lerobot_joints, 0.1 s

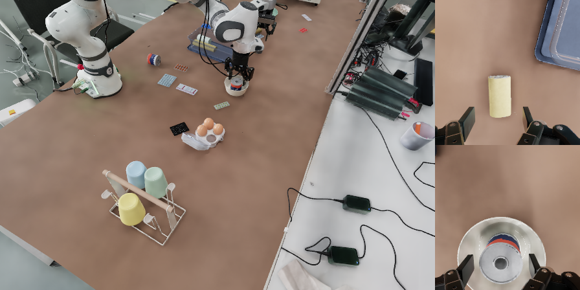R joints 1 35 30 -107 -24 135 -40, 556 -228 56, -1 0 -100, 99 -11 -1, 74. L joints -7 35 -32 -105 26 133 26, 521 152 77, -1 0 -100, -98 -21 1, 65. Camera 884 -1138 848, -24 54 -81, 89 46 4
{"right_j1.pos": 0.6, "right_j2.pos": 35.4, "right_j3.pos": 29.5, "right_j4.pos": -106.6, "right_j5.pos": -24.3, "right_j6.pos": 135.5, "right_j7.pos": -39.8, "right_grip.pos": 85, "left_j1.pos": -6.9, "left_j2.pos": 35.5, "left_j3.pos": -32.4, "left_j4.pos": -104.9, "left_j5.pos": 25.8, "left_j6.pos": 132.7, "left_j7.pos": 26.4, "left_grip.pos": 74}

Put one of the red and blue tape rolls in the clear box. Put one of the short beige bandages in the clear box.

{"right_j1.pos": 0.6, "right_j2.pos": 35.4, "right_j3.pos": 29.5, "right_j4.pos": -106.6, "right_j5.pos": -24.3, "right_j6.pos": 135.5, "right_j7.pos": -39.8, "right_grip.pos": 85, "left_j1.pos": -7.7, "left_j2.pos": 36.7, "left_j3.pos": -31.9, "left_j4.pos": -103.6, "left_j5.pos": 26.6, "left_j6.pos": 132.7, "left_j7.pos": 26.3, "left_grip.pos": 74}
